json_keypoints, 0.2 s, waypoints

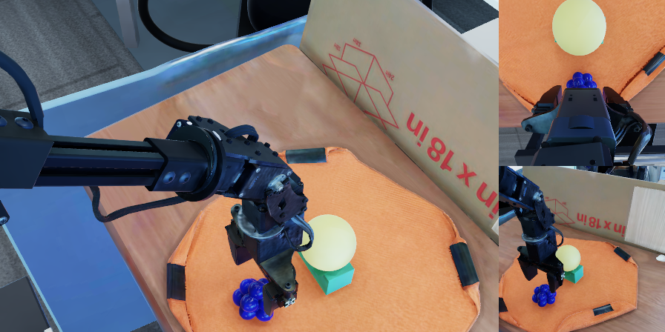R 231 28 55, 2 0 -100, -3 -100 0, 55. Camera 71 -219 580, 33 54 -78, 86 -52 0
{"arm": {"points": [228.8, 28.2, 175.1, 231.9, 65.3, 55.0, 229.8, -9.9, 55.3]}}

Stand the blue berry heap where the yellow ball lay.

{"arm": {"points": [227.1, 31.6, 150.1, 227.5, 68.2, 29.7, 225.7, -7.7, 30.6]}}
